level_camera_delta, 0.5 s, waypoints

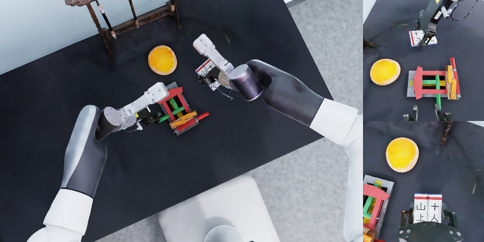R 90 1202 307, -32 87 36, 74 0 68, 59. L -90 1182 178, 44 85 29, 53 1 -85, 40. Camera 1274, 0 99 12, 100 0 0

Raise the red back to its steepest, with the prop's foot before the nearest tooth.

R522470465524500523460 L524504542501506500501
